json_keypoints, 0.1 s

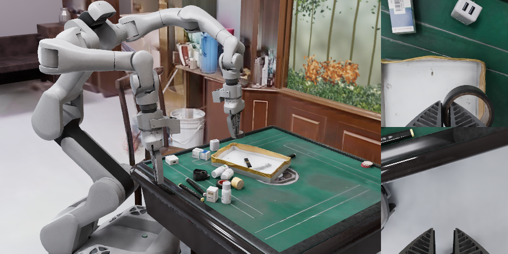R 446 -390 150, 14 -4 -99, 62 -78 11, 22. L 562 170 123, 7 7 -99, 28 96 9, 7. Camera 1032 -1661 847, -33 88 -34, 94 35 0
{"right": {"points": [429.4, -385.4, 269.1, 432.7, -373.7, 147.9, 458.6, -406.1, 152.7]}, "left": {"points": [553.1, 161.6, 242.5, 565.5, 183.0, 124.3, 558.1, 157.3, 121.9]}}

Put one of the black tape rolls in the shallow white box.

{"right": {"points": [429.5, -385.6, 269.2, 432.1, -373.2, 147.9, 459.1, -406.9, 152.8]}, "left": {"points": [552.8, 169.4, 194.4, 562.1, 187.6, 75.7, 556.4, 168.5, 74.1]}}
